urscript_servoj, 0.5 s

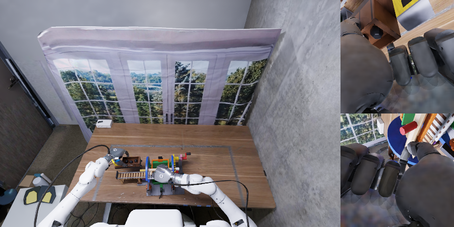R joints -52 -44 -16 -144 -76 42 20, 389 33 251, 72 13 -69, -26 -86 -43, 0, tips -62 -159 218, -63 -163 221, -35 -148 128, -15 -150 123, 1 -156 117. L joints 69 71 -6 -124 17 12 -31, 501 271 194, 0 -13 -99, 100 8 -1, 53, tips -63 139 222, -63 205 222, -27 155 120, -5 155 118, 13 161 109. Camera -129 -55 1312, 70 1 -71, 1 -100 -1
servoj([-0.9154, -0.7618, -0.2742, -2.5137, -1.3293, 0.7350, 0.3546]) # right
rq_move(255) # right
set_thumb([-0.062, -0.159, 0.218]) # right
set_index([-0.063, -0.163, 0.221]) # right
set_middle([-0.035, -0.148, 0.128]) # right
set_ring([-0.015, -0.150, 0.123]) # right
set_little([0.001, -0.156, 0.117]) # right
servoj([1.2116, 1.2385, -0.1043, -2.1727, 0.3005, 0.2084, -0.5327]) # left
rq_move(112) # left
set_thumb([-0.063, 0.139, 0.222]) # left
set_index([-0.063, 0.205, 0.222]) # left
set_middle([-0.027, 0.155, 0.120]) # left
set_ring([-0.005, 0.155, 0.118]) # left
set_little([0.013, 0.161, 0.109]) # left

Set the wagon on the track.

set_index([-0.063, -0.162, 0.221]) # right
servoj([1.4822, 1.1390, -0.3404, -2.3021, 0.3738, 0.1952, -0.5675]) # left
rq_move(228) # left
